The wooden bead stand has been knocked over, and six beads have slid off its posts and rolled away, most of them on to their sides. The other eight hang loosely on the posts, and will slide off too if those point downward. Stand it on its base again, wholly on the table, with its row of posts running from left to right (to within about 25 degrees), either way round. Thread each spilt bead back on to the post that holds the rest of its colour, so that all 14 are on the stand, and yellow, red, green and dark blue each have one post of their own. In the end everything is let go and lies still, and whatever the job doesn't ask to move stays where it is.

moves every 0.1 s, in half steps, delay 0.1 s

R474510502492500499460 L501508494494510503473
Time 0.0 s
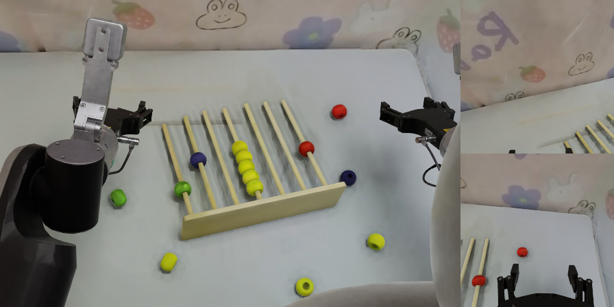C560 R602677381485558580598496521070e634668260 L487675369507559580600499492070e463664245

R446522503484498499460 L501514486489518507473
R427520508484496501472 L497516484491518509483
R427518510488498501491e511492563 L499518484491516507500e436460501
R435520509488496495500 L498520482490516505500e434454502
R459510507494496498500 L493510489496508506500
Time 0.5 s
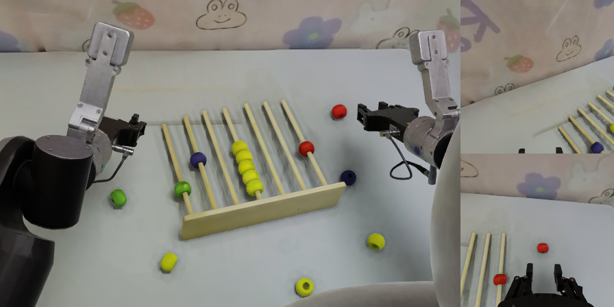C560 R588683381485568572597498522031e631669270 L488679365515566574598502478043e453658245

R459510509492498499500 L497512488496510506500
R443522505486500499500e484494553 L504520480491516507500e449456506
R443514507490498499500 L495518484491514507500e447452510
R445514509488496499500 L494520481491516509500
R437524505482496498500 L498526478489520509500
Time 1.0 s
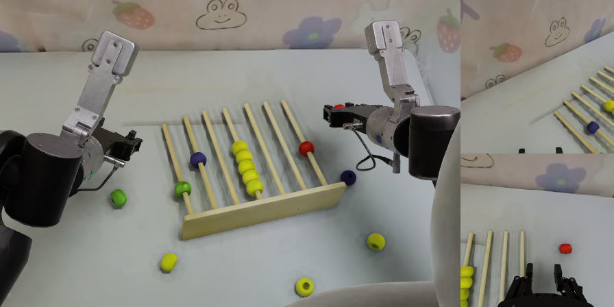C560 R575687382485575564597500524031e627668281 L488683361520571567594505467043e441648246

R459512507490498497500 L497516486492512505500
R461510507490498499500 L495516486491512507500e465454515
R453520504484498499500e478486546 L502524478489520507500e458440521
R447520506482496498500e474482552 L494528475489522511500
R455518508482496498500 L494528475487522511500
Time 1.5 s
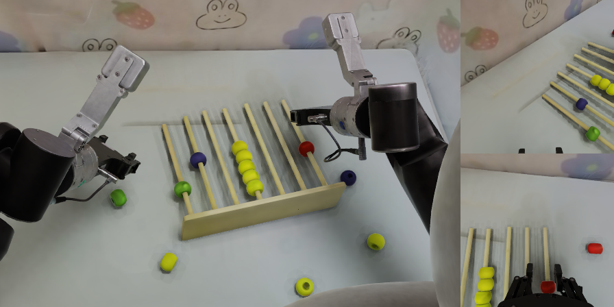C560 R563693382484584552597502525031e620666292 L489689355526578557587506451043e433637250

R459518507482498498500 L498528478487522509500
R459518505482498498500 L496528482489522509500
R467516505482498498500e546428592 L498526482489522509500e486470529
R491512517485498493500e529432581 L495524484487522511500e489474531
R491510515485496493500 L495520490487522511500
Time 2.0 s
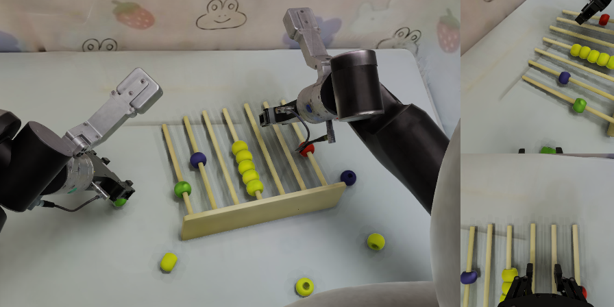C560 R552699382483592535596508527031e620657307 L489697348530586541574506433043e429630255

R485508509484498495500 L497516494489520507500
R488506505490498499500e497466534 L500508498494512503500
R493502509492498497500 L500508498496510506500
R496508506488500497500 L501510494494514505500
R490506503488498499500 L501510494492514505500
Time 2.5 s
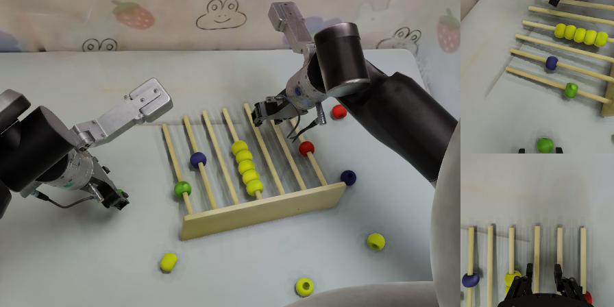C560 R550702383484596523596509528031e618648317 L489701346529591529563504423043e428628261

R494504501494498499500e506466527 L500504500496508504500
R494504501492500497500e507458531 L502504500496510504500
R503504508490498495500 L500508496492514505500
R497504508490498497500 L500508498494514505500
R494502501 L502502502498506502500
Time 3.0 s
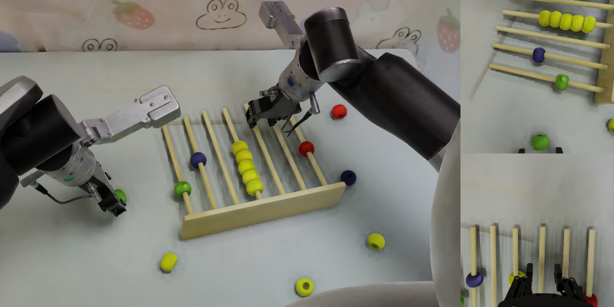C560 R548703383485598513595511528031e616641322 L488703344528594520554502416043e429627266

Re501484510
Re507486509 Le498492506
R507498507 Le498490506
R504500502 L496500502
hold
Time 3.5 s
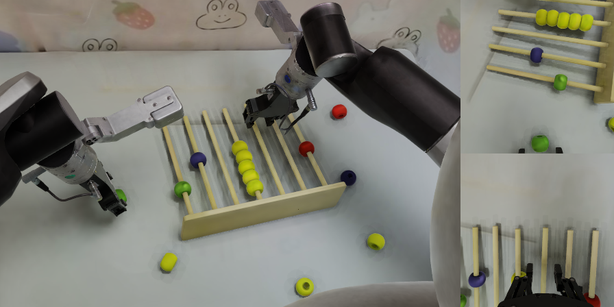C560 R547703383485598512595511528031e615639324 L489703345528594519553501415043e429626268

hold
hold
hold
hold
hold
hold
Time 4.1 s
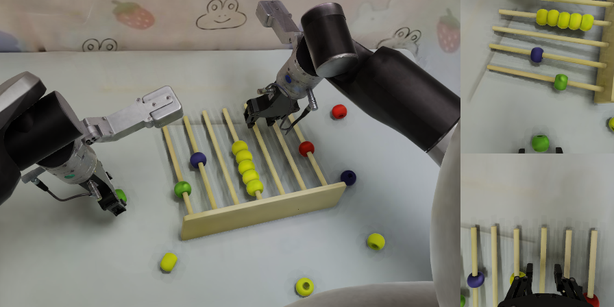C560 R547704383485598512595511528031e615639323 L489703345528594519553501415043e429626268

hold
R496522502500500500488 L508518503
R494542503500500500488 L514538505500496500500
R494548498498500500492 L518542503498498500494
R494542498e493486509 L516538501498500500494
R496524498498500500480e501476514 L510522503500500500479
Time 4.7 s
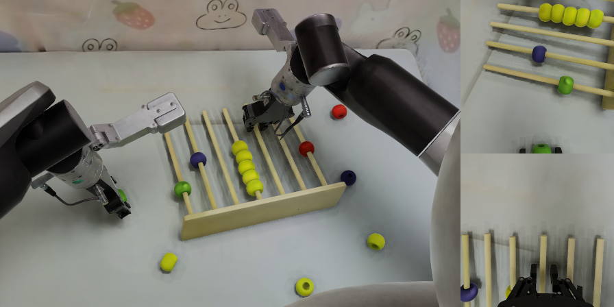C560 R546711384485598512595512528019e613640323 L490710346527594519554501416040e431629269

R507504507502500496481 L506508499500500500481
R502498504502500498491 L502502500500500500488
R500498502500500500493 L502500498500500500494
R499486506510500503493e524484506 L504482502508500499494
R499472510518500505493e542486502 L506464504514498497494
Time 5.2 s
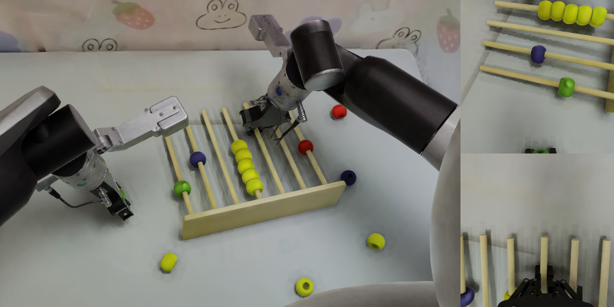C560 R546712384485598513595511528008e615637324 L491711346527594520554503416026e431630269

R502454520528500506493 L507446513527494494504
R500446528533502509493 L510438521535494495500
R497446532535504511493 L512438525535494495500
R497446534535504513493 L517440532535494493500
R497448534533504511493 L511468517520496496500
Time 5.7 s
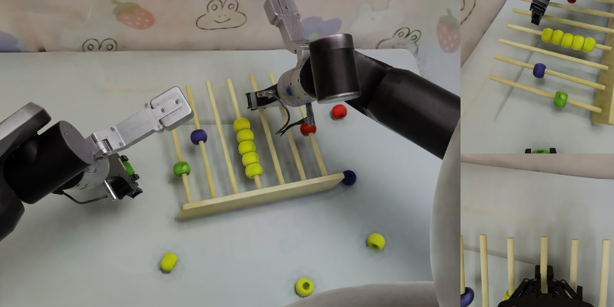C560 R545700392479589540595510529008e625636323 L494696353530583547559523423026e428627261

R499450536533504511493 L504494498
R495452536535504511493
R497456534535504509493
R495460530533504509493
R495460530533504509493
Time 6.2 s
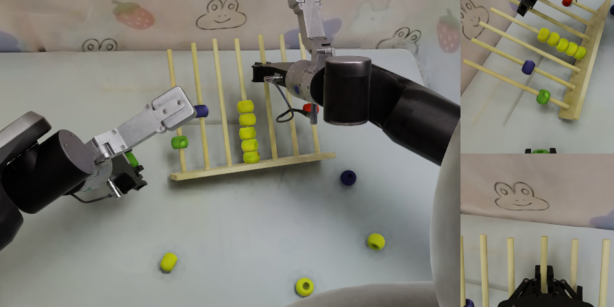C560 R545687402474569568596509528008e632637320 L495694354530580552560526425026e428627259

R496464528533504509493
R496468524536506507493e499524484
R494472520536506507493e495528484
R491476513533504509493
R493480511534504507493
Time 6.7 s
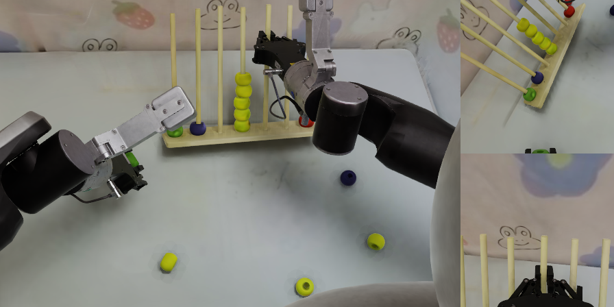C560 R544675410474536589596506526008e632642317 L495694354530580552560526425026e428627259

R493484507534504507493
R494488501534504507493
R496490496532504505493
R495496490530502505493
R495498488528502504493e479530482
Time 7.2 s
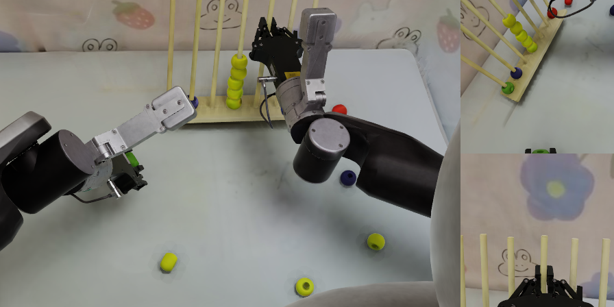C560 R543671411476508597597503524008e629646315 L495694354530580552560526425026e428627259

R500502480526502504493e484530479
R502504474524502504493
R503506470520502504493
R501508470516500503493
R500506480510500501493
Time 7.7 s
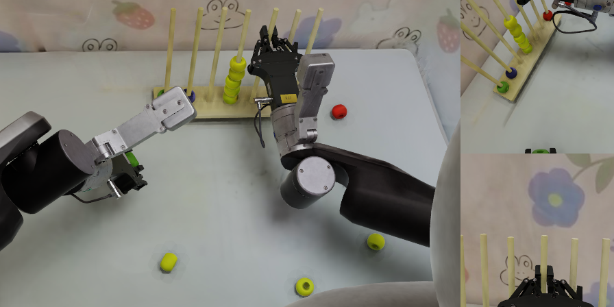C560 R544670406477484596597501523008e625652311 L495694354530580552560526425026e428627259

R501506486508500501493
R501502486510500503493
R501504484510500503493
R499502488
R499504490506500501493
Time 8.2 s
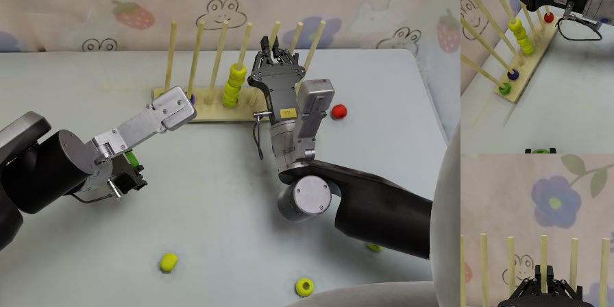C560 R544671402477476594597500524008e624654309 L495694354530580552560526425026e428627259

R499502488508500501493e491516483
R499504486508500501493e492520479
R503504492
hold
hold
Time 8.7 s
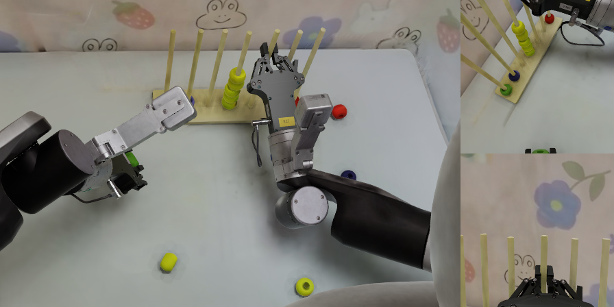C560 R544671400477471593597499524008e623656306 L495694354530580552560526425026e428627259

hold
hold
R500500500500500502514 L500496502502500500500
R500498500500500502514 L501492506506498501500
R501502492500500500511 L505488510510498499500
R503506484 L509486511510498497500
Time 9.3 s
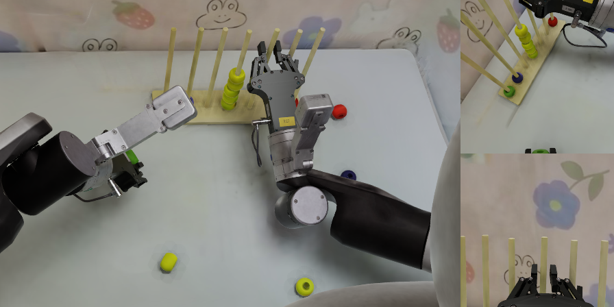C560 R544671399477470593597500524019e623657306 L495692355529578555561529426026e428627258

R508504477 L507486511510498497500
R508500473e518512475 L507486511512498497500
R511500463497490486500e553500472 L505486510512498499500
R520504455494482473500 L507486511512498499500
R530502456497480470500 L507486513512498497500
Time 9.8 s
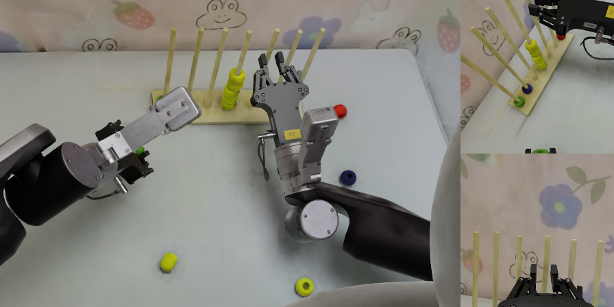C560 R545670392471473592596493528020e630657302 L497688358530571563563535431026e428627256

R528504456497478470500 L507486511512498497500
R530504458497478468523 L507486513512498499500
R531506460497478468523 L509486513512498499500
R533508461497478468514 L509486513512498497500
R533510463497480468500 L509486511512498497500
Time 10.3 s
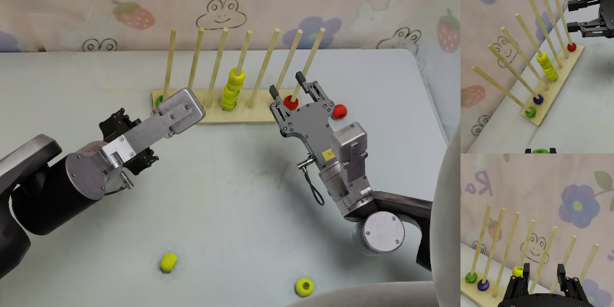C560 R552672380445490583580466549042e653643298 L498684362529562573566542438026e428629255

R535510463497480468500 L509486513512498497500
R535512463497478468500 L509486513512498497500
R537514467497478468500 L507486513512498499500
R537514467497480468500 L509486511512498499500
R539514467497480468500 L511486511514498497500
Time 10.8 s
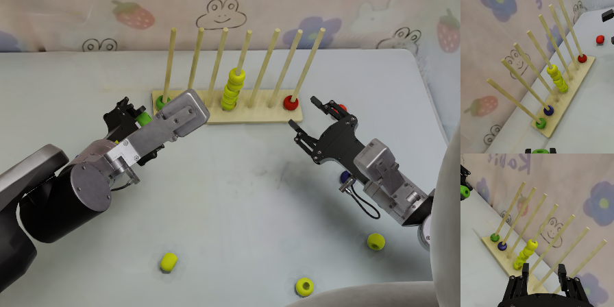C560 R559676371430509571558450564042e666629293 L499680366528554580568548444026e429630255

R537514469497480468500 L509488511512500497500
R539516471497480468500 L507490511510498497500
R537516469497480470500 L507488513512498499500
R539518471497480470500 L509488511512498499500
R537518471497478468500 L507488511512498497500
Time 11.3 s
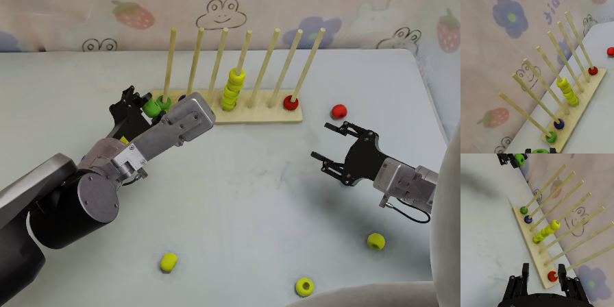C560 R567681362424533555528439575042e674617287 L501676369528543586569553451026e430633254

R538518473497480468500 L507488511512498497500
R536516473499480470500 L507490511512498497500
R536516473499480470500 L509488511512498497500
R536516475497480470500 L507488511510498499500
R534516475497478470500 L507488513510498499500
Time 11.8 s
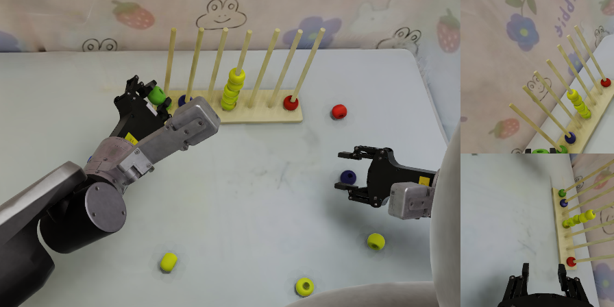C560 R577687353427557538494439579042e676610282 L503672372527532591571557459026e432636254

R532516477499478470500 L507486513512498497500
R532518477499480470500 L509486513512498497500
R532520475499480470500 L507488511512498499500
R530518474497478470500 L507486511512498497500
R530518474497478470500 L507486511512498497500
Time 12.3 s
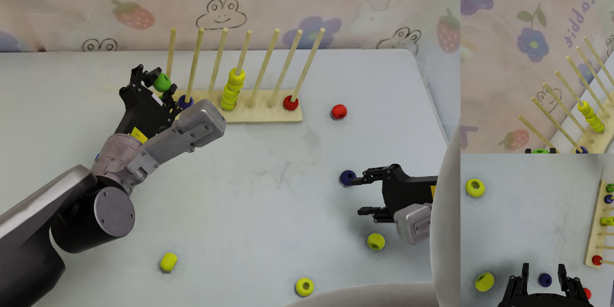C560 R586693345441578522461449576042e677608281 L504668375525521595573560467026e434640255

R524516478499478470500 L507488511512498499500
R520516478497480470500 L507488511512498499500
R516514481496478472500 L507484511512498497500
R513512483498478472500 L507484511512498497500
R511512485499478470500e486528529 L507484511512498497500
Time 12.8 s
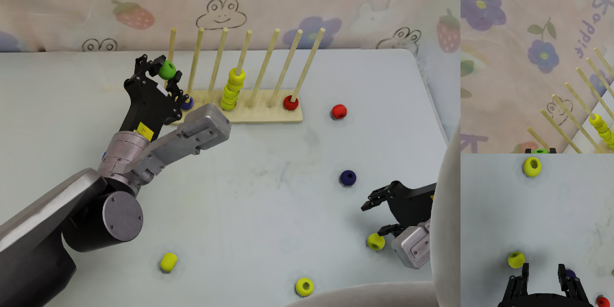C560 R593698339463593510434467567042e675610286 L505663378523509597575562476026e437643256

R509510485496478472500e483528533 L507486511512498499500
R499508486495486486500 L505492506508498499500
R503506492497488486500 L505492506506498499500
R509510491498486480500 L505490506508498499500
R505508490498486480500 L505488506508500499500
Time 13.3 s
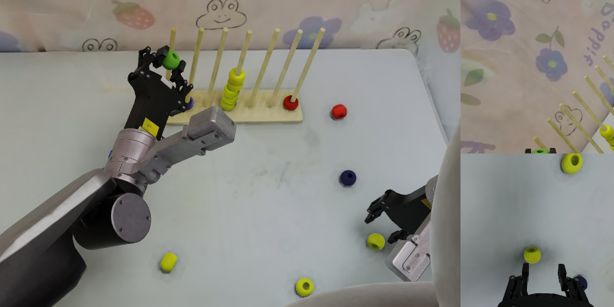C560 R596701337483598504419484556042e672614292 L506660380521500598576562483026e439646257

R505506492498486482500 L505490506508500499500
R505506492498486480500 L503488506508498499500
R505508492496484480500 L506490504508498499500
R498504496497490490500e484492529 L504492504
Re495486516
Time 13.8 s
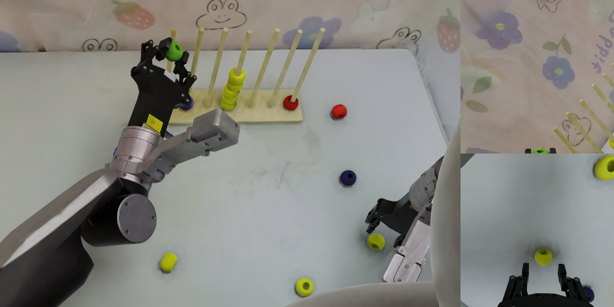C560 R597703334500600500411500546042e667617300 L507657381520493598577563489026e441648258

R502498504
hold
hold
hold
R500514498 L508504529506500499500
R500528498500502500500 L513506557512502497500
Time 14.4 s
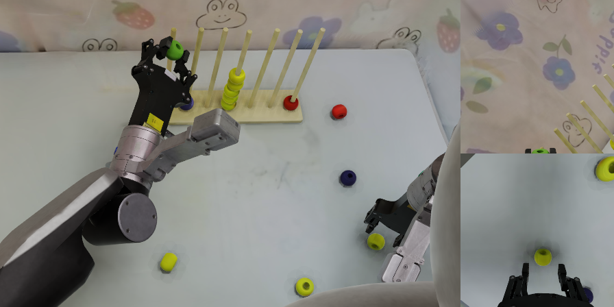C560 R597703335500600500411500545042e666616301 L507657383520492598577563489026e442649259

R502536496500504500500 L514506571514502497500
R502536496498502500495 L509504555522500496500
R502536494498500498495e491496515 L507504537529498492500
R500524496498500498479e493488515 L500514518516498495500
R502506502500500500482 L495514508
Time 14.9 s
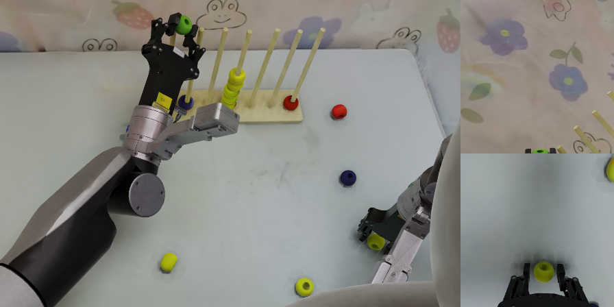C560 R597711334501600500412501547035e665617303 L510658395520473594580560500026e452656269

R502498504502500500488 L490508501
R502498498500500500494 L488506501
R498482500502504504494 L488504501497504488500
R494468503505510510494e517472485 L490502501492508473500
R483456517510518519504e522468478 L492504499492508473500
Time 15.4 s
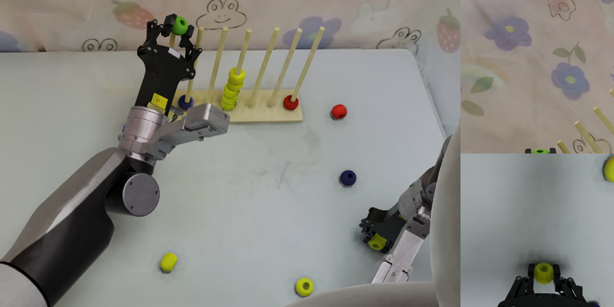C560 R597710334498600500413498549026e666615303 L508659396520472594584554498026e453656269

R480456522510520519500 L494504499494506477500
R482464519509516515500 L494504499496504482500
R483472517507512513500 L496504500497502486500
R483478515507510513500 L496504500497502488500
R485482515505510510500 L498504500497502490500
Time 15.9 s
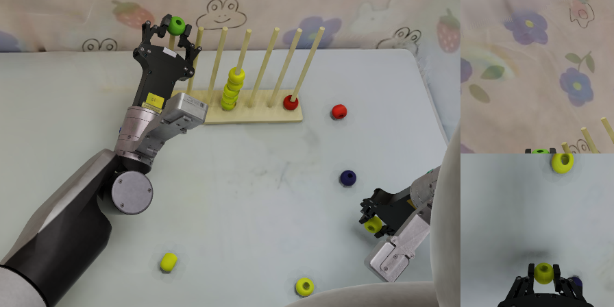C560 R592701339484598509422482560026e669611298 L507659395520472594592538492026e454657268

R489486509503508508500 L498504500497502492500
R491490507503506506500 L498504500497502492500
R492490505503506506500 L498504500499502494500
R490490505503506506500 L498504500499502494500
R494494503
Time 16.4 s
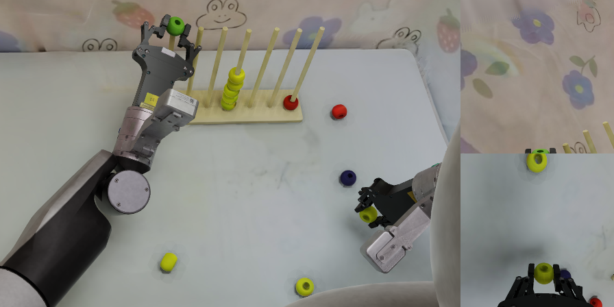C560 R589698341478597514428475564026e670610296 L507660395520473594594531489026e454657268

L498504500495504486500
L496506500492506473500
L496508500492508471500
L498508500492508471500
L498504500495504484500
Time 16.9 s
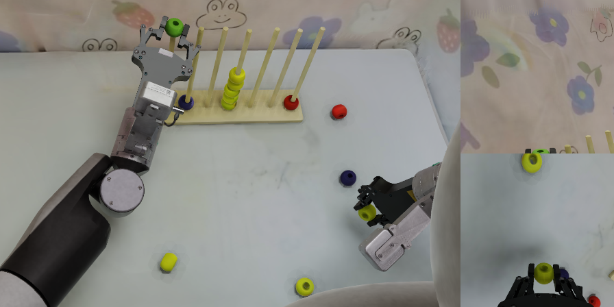C560 R588697341478596514428474565026e671610296 L506660396520474594598512483026e455658267

hold
hold
hold
R494496503502502504500 L498516498499502490509
R487490509503506506500 L500530498498506482500
R485488513503510508500 L500558498485504491500
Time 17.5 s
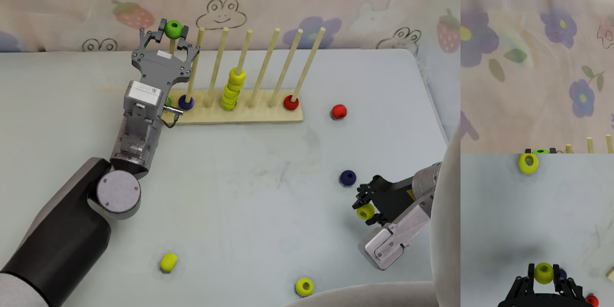C560 R587697342476596516430472565026e671610296 L506662395520473594598503480026e456659267

R481486514505510510500 L500572498476500504500
R485488513505508510500 L500566496475500506500
R485490511505510510500 L500566496475500506500
R483490515505512510500 L500574496473500508500
R483490511503508508500 L501568494475500506500
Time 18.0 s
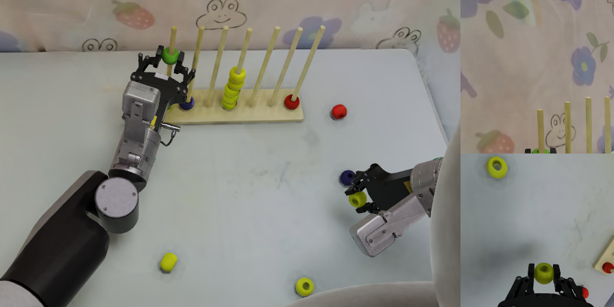C560 R583693346469592523440462570026e671610295 L506679395521493598598500479027e456659266

R483488513505508510500 L501568494473500506500
R479486512505510512500 L500574496471502506500
R485490511503510508500 L500566496475502506500
R481488514505512510500 L498556498471500508500
R472484518507512515500 L500552498465500509500
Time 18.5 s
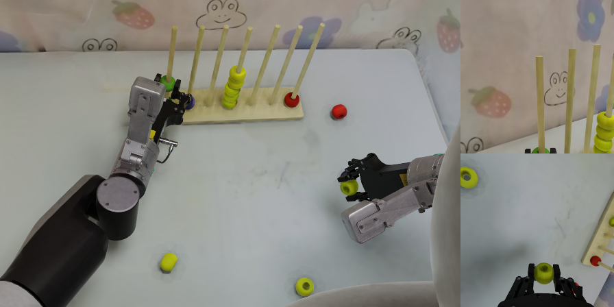C560 R578690350463588530451454574026e671611294 L506696394521518596598499479027e455659266

R472484518507512517500 L500524500481500506514
R472484518507514517500 L498506500496500502509
R473486516507514515500 L497498484500500500505
R471484516507514515500 L492494471
R471484516507514515500 L492492453495514508500
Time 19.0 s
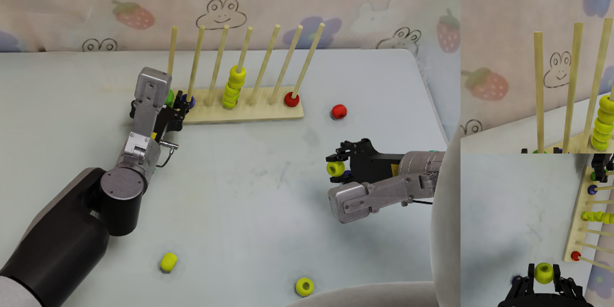C560 R571685356455578543470442576026e671613295 L506701392520529593598500479036e452656265

R471484516507514515500 L491490443491526515500
R471486516507514517500 L489490439490530521500
R470486518507514517500 L493490437492532519500
R471486516507514515500 L495492437492532519507e452452476
R471484516507512515500 L495496439490530521507e458452478
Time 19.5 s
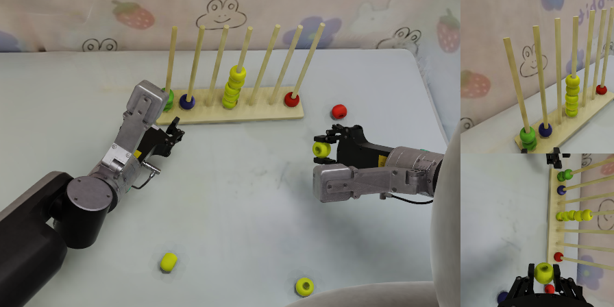C560 R565681361452569554488434574026e669617297 L506698378538539584589510455037e440646260

R469484513507512517500 L497494440490530519500
R470484518507514517500 L499492440492532519500
R471486516505514516500 L499496440492532519500
R472486518507514515500 L501496440492530519500
R472486518507514515500 L503498440492530519500
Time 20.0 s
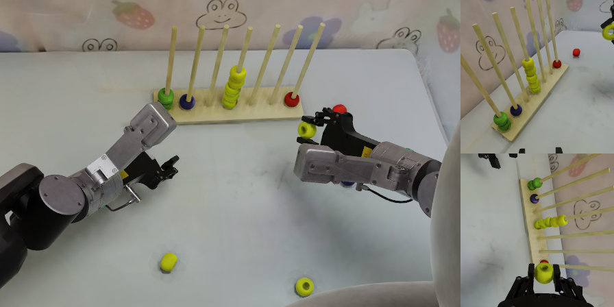C560 R558676366450558565508429570026e665624299 L507697361552553567570519431043e431634256

R471486516505514516500e476546504 L505498440492532519500
R470486518507514517500e474548502 L503500440492530519500
R471488516507514517500 L503502442492530519500
R471486516505514516500 L505504444492532519500
R471484516505514516500 L504502448492530519500
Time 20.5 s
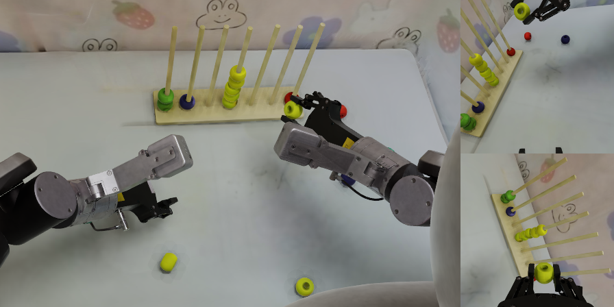C560 R552671371453546575528427562026e659634301 L509698345558567546543522412043e427625256

R470484518507514517500 L504504452492530519500
R471486516507514517500 L504504456492532519500
R471486516505514516500 L503504462493530517500
R471484516505514516500 L507504468493530517500
R470482518507514517500 L506504470493530517500
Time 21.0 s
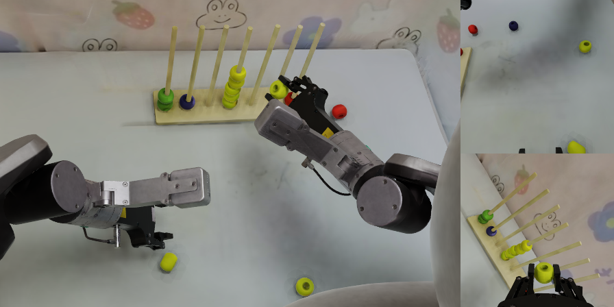C560 R545666376458534584546428552026e650645301 L509700332555580523512520403043e426623259

R471484516507514517500 L506504474493530517500
R471482516507514517500 L504504478493532517500
R471480516507514517500 L504504480493532517500
R481490508503508510500 L503502492497516510500
R483492507503506508500 L504502496497514508500
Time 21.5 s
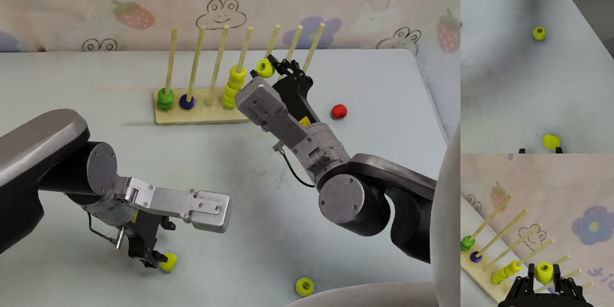C560 R539661380465523591562433540026e638654301 L510702324545589502482512402043e429626267

R485486513505510510500 L499504490495520512500
R481486510503508510500 L503502492495520510500
R488492505501504506500 L502500498498510506500
R492492505502504504500 L502500498499508506500
R492492505503506506500 L498502496497510508500e502484526
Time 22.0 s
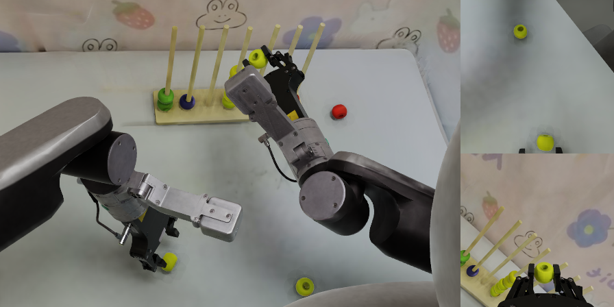C560 R537658382470518594569436534026e632658300 L510702322538592493469506405043e431628272

R490492505503506506500 L500502496498512506500e501480530
R488494505501504506500e482504504 L496502500499512508500
R489490507501504506500 L498502498497512508500
R490490505504504504500 L502502498498508504500
R492494501 Le499484514
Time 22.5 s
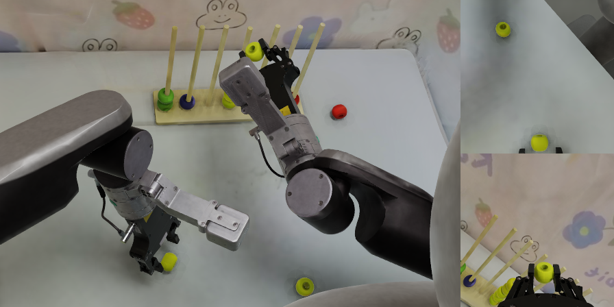C560 R535656384474514595573439529026e627659300 L510703321531594487459501409043e432626278

R496498500 Le497484510
L494498503
L496500502
hold
hold
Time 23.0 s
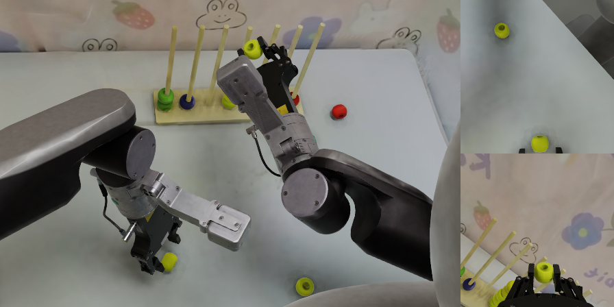C560 R534656384474514596574439528026e626660301 L510703321531594487458501409043e432624279

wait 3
R494504530498496502500 L504512498
R487506559496494502500 L508526495
R492500574 L513532491
R491496555 L513532491500502500494e507500517
R491498537 L515534491500500500494e508498519
